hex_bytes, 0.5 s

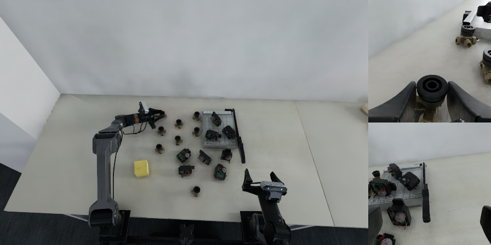R 302 787 262, 4 28 96, 99 13 -8, 99. L -136 934 661, 88 27 40, 41 0 -91, 30. Camera 937, 0 84 54, 100 0 0

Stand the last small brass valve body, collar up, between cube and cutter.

8008008008008008000007F4809800800800800D4F
